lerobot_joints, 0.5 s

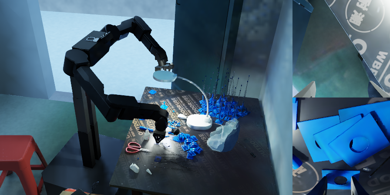R joints -72 31 100 -74 -95 -33 70, 489 -210 16, -13 -2 -99, 17 -99 0, 27. L joints 44 -79 -72 110 75 7 -52, 338 385 73, 25 -11 -96, -42 -91 0, 59. Camera 880 -1461 1204, -29 77 -56, 94 35 0
{"right_j1.pos": -71.6, "right_j2.pos": 31.4, "right_j3.pos": 99.6, "right_j4.pos": -74.1, "right_j5.pos": -95.2, "right_j6.pos": -33.3, "right_j7.pos": 70.2, "right_grip.pos": 27, "left_j1.pos": 44.3, "left_j2.pos": -79.2, "left_j3.pos": -72.1, "left_j4.pos": 109.9, "left_j5.pos": 74.9, "left_j6.pos": 7.1, "left_j7.pos": -51.8, "left_grip.pos": 59}

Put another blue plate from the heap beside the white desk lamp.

{"right_j1.pos": -72.1, "right_j2.pos": 31.8, "right_j3.pos": 99.6, "right_j4.pos": -74.9, "right_j5.pos": -95.2, "right_j6.pos": -33.8, "right_j7.pos": 70.8, "right_grip.pos": 28, "left_j1.pos": 44.3, "left_j2.pos": -79.2, "left_j3.pos": -72.1, "left_j4.pos": 109.9, "left_j5.pos": 74.9, "left_j6.pos": 7.1, "left_j7.pos": -51.8, "left_grip.pos": 60}
